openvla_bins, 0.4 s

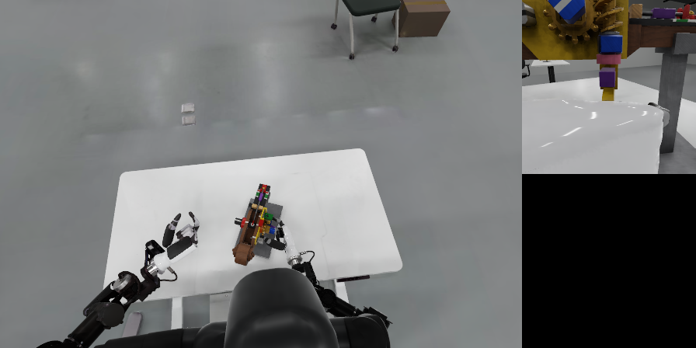R 21 211 1151, -91 -38 15, 40 -80 45, 75, tips -63 118 188, -70 206 193, -55 135 143, -77 133 138, -98 136 136. L -225 120 875, 0 -100 -9, 89 -4 46, 22, tips 25 136 191, 30 177 202, 30 137 150, 52 135 148, 72 138 148. Camera 1229, -2 -50 -87

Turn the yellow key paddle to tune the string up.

142 129 120 120 116 54 231 128 128 128 128 128 128 128 128 128 128 128 128 128 128 128 128 128 128 128 128 128 76 128 128 128 128 128 128 128 128 128 128 128 128 128 128 128
